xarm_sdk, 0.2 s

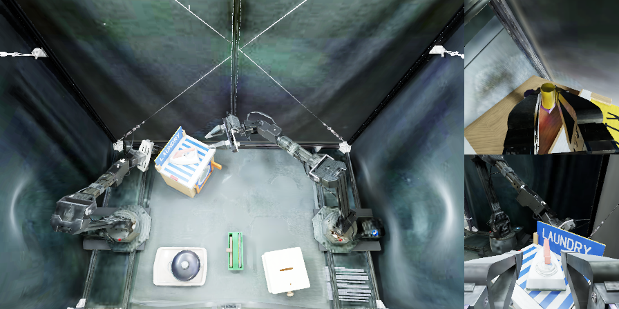R 294 98 298, -25 96 -15, 97 25 3, 42. L 340 336 126, 65 -45 -61, 52 -31 79, 15. Camera -219 12 1231, 44 -1 -90, 1 -100 1
right.set_servo_cartesian([294.2, 97.9, 297.7, 169.8, -81.3, 114.7])
right.set_gripper_position(525)
left.set_servo_cartesian([339.5, 336.0, 125.7, 127.5, 1.7, 56.9])
left.set_gripper_position(194)

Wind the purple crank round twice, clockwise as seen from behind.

right.set_servo_cartesian([296.1, 97.0, 291.6, 172.5, -80.8, 112.1])
right.set_gripper_position(532)
left.set_servo_cartesian([319.8, 339.9, 120.6, 127.2, 2.2, 55.5])
left.set_gripper_position(0)
